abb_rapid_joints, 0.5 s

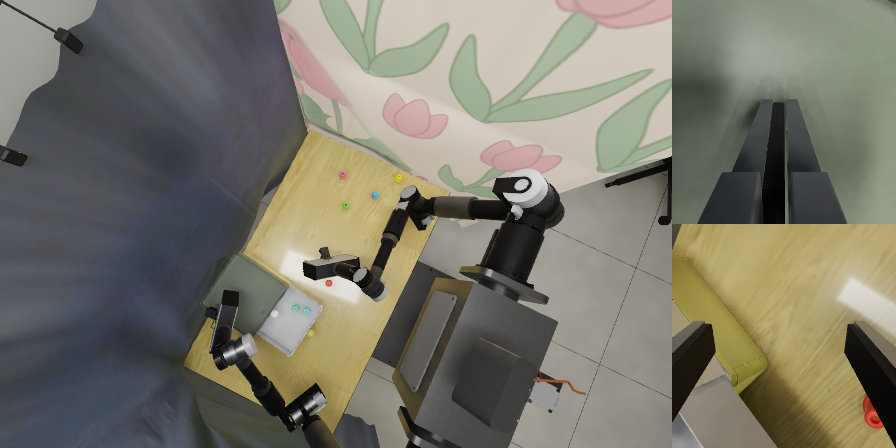R joints 130 -96 18 104 9 -109 -48, 423 -39 163, 49 7 -87, -71 -54 -45, 51. L joints -123 -94 123 -102 -14 106 -52, 609 194 229, 37 -21 -91, 15 -95 28, 0. Camera 353 -54 1359, 5 -11 -99, -90 -43 0
T_ROB_R: MoveAbsJ [129.6,-96.4,18.5,103.6,9.2,-109.0,-47.5], vmax, fine, tool0;
T_ROB_R: g_MoveTo 50.6;
T_ROB_L: MoveAbsJ [-122.9,-93.6,123.2,-102.2,-13.6,106.0,-51.9], vmax, fine, tool0;
T_ROB_L: g_MoveTo 0.0;

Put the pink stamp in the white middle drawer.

T_ROB_R: MoveAbsJ [118.3,-94.1,32.3,106.8,-1.7,-111.9,-20.9], vmax, fine, tool0;
T_ROB_R: g_MoveTo 50.4;
T_ROB_L: g_MoveTo 0.3;
